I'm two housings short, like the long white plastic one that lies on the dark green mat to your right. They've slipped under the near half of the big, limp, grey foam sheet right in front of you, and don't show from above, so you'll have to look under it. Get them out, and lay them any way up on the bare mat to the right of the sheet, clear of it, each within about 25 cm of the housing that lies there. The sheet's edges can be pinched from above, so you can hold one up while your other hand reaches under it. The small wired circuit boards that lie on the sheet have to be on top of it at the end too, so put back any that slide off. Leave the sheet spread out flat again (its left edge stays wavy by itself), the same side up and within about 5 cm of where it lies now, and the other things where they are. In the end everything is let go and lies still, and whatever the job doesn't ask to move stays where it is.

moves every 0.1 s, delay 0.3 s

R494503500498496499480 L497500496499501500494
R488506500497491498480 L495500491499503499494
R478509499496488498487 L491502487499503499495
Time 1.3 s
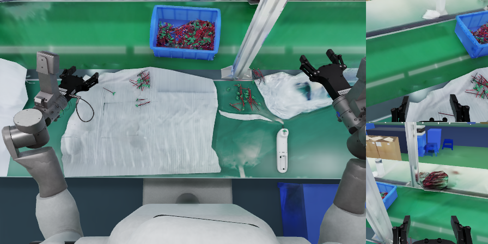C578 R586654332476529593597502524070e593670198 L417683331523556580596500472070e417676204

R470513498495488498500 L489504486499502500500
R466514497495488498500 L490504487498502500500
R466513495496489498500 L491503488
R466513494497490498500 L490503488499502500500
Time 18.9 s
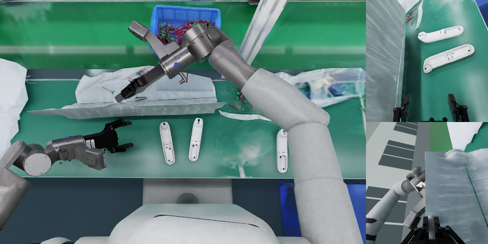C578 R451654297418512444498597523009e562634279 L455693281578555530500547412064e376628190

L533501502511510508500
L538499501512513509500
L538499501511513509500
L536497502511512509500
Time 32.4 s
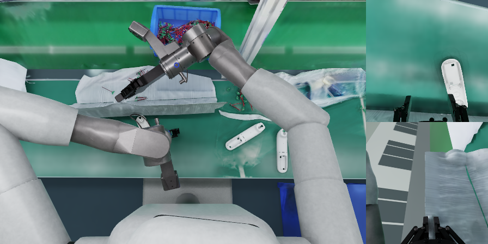C578 R451654297418512444498597523009e562634279 L478702283495597525403501476063e409600275

L486500500500494501500e500485497
L489500502501496501500
L491501500501496500500
L492502499501496500500
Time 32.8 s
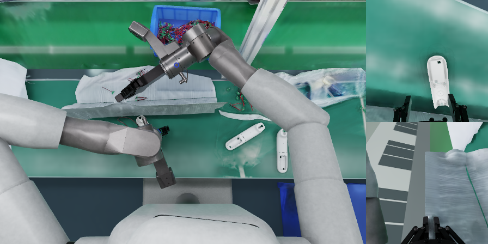C578 R451654297418512444498597523009e562634279 L470702284491597524407500464063e405597273

L492502499500496500500
L493502499500495500500e500496499
L492502498500495500500e501496500
L495500500
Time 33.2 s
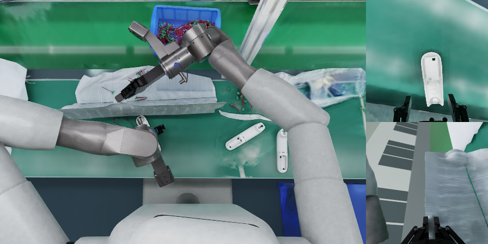C578 R451654297418512444498597523009e562634279 L467702284489596525409500459063e404596272

L498500499
hold
hold
hold
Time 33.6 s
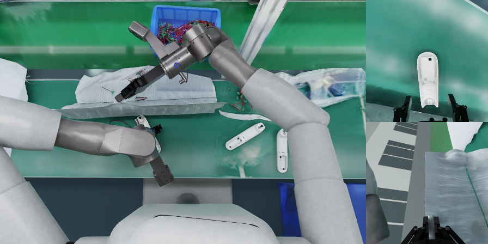C578 R451654297418512444498597523009e562634279 L465703284488596525411500454063e404595271

L500502499
L500505500
L500508499
L500508500
L500506500
L500506500
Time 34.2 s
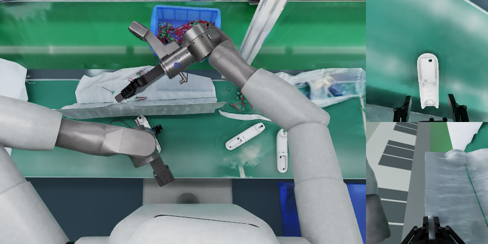C578 R451654297418512444498597523009e562634279 L465704284488596525411501454063e404595272

L500507500
L500508500
L500508500
L500506500
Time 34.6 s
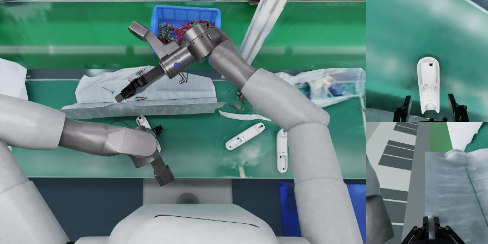C578 R451654297418512444498597523009e562634279 L465706284488596525411501454063e405597272

L499506500
L499506500
L499507500
L500508500
